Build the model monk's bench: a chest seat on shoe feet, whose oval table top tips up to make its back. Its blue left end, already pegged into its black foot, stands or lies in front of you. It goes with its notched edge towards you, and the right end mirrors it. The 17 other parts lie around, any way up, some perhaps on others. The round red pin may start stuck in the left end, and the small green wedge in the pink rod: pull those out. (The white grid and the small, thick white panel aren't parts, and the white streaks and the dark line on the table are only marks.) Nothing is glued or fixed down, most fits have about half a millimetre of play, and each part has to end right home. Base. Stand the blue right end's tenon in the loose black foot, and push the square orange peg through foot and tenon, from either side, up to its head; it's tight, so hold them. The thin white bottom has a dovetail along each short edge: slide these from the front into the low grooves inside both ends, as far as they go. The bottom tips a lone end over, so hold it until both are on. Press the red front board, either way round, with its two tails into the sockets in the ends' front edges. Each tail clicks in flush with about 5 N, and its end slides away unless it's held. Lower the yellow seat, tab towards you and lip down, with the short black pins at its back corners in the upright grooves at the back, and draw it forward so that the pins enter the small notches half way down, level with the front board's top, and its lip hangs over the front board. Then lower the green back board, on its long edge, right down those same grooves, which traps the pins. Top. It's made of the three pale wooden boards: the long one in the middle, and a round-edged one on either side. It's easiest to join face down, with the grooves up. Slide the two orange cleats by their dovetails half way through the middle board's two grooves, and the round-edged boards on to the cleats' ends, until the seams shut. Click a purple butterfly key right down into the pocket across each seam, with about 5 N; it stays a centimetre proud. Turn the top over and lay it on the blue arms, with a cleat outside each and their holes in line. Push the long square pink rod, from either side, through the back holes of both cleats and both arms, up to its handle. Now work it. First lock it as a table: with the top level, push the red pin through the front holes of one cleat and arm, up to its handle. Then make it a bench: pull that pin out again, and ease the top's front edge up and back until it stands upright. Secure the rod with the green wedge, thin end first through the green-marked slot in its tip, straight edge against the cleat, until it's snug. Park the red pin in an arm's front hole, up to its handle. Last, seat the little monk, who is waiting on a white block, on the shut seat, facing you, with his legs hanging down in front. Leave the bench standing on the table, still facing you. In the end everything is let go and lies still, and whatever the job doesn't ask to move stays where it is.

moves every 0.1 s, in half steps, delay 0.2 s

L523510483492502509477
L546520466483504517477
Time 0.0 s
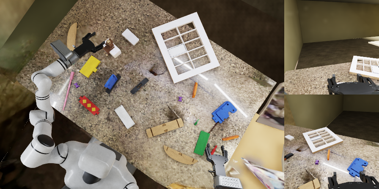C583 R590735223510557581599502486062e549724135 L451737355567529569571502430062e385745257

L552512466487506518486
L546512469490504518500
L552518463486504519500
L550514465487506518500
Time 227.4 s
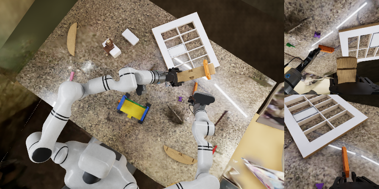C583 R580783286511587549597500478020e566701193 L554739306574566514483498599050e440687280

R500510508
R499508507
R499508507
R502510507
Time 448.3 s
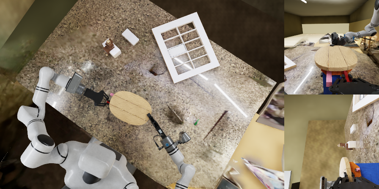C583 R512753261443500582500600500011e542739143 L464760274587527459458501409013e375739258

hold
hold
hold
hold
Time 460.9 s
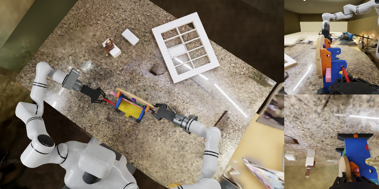C583 R516757269422548540456502410019e568702188 L460760277586530458456500410013e375735263

L503502497
L504502498
L505502497
L507502495
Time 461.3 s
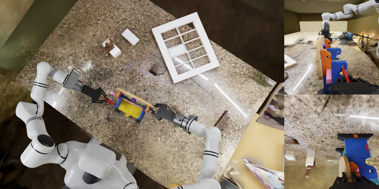C583 R516757269422548540456502410019e568702188 L460760277585530458455500410013e375735263

L508500494
L508502494
L508502494
L510502495
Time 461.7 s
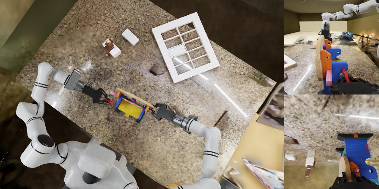C583 R516757269422548540456502410019e568702188 L462759277585530457455500411013e376736263

L511502494
L512502492
L512502492
L512502492
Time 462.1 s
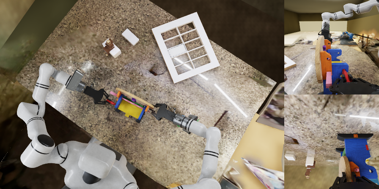C583 R516757269422548540456502410019e568702188 L464759276585530457455500411013e376737262

L512502492
L512502492
L507502495
hold
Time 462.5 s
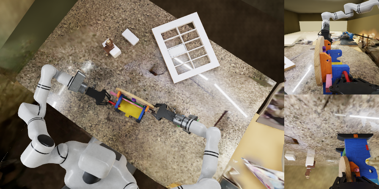C583 R516757269422548540456502410019e568702188 L466760274585530457455500411013e377738261

hold
hold
L501502499500502500514
L501502499500502500510
L501500499500500500508
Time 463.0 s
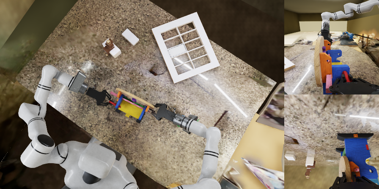C583 R516757269422548540456502410019e568702188 L467760274585530457455500411014e377738261

hold
hold
hold
hold
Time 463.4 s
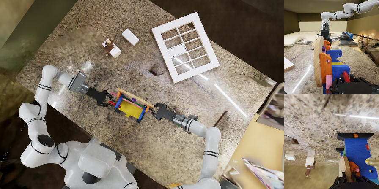C583 R516757269422548540456502410019e568701187 L467760274585530457455500411022e377738261

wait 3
R519488490 L478492513
R539476481 L457486521
R548476476502496491500 L464486519
R545482476505490486500 L482490511
R544490478506484478500 L493492505
